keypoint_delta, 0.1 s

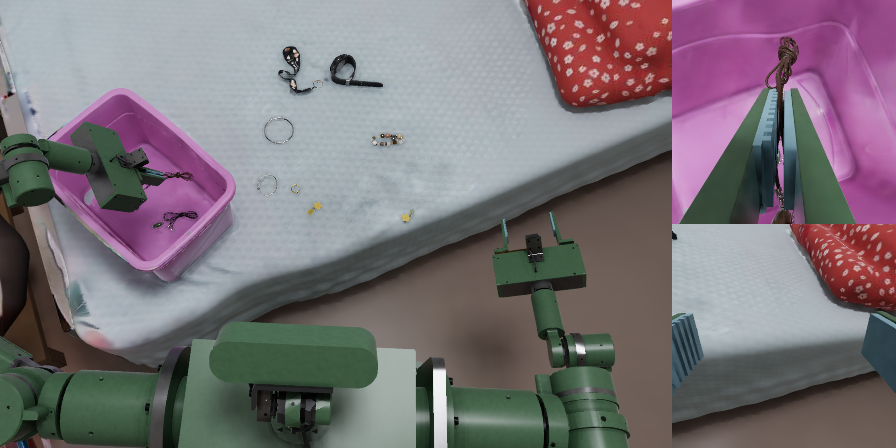R 396 1079 421, 6 33 94, 95 -31 5, 86. L -329 1022 488, 45 86 24, 47 0 -88, 4. Camera 1237, 1 93 36, 100 -2 0

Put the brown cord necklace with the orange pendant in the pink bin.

R500500500500500500500500500 L488562499498501503502501495
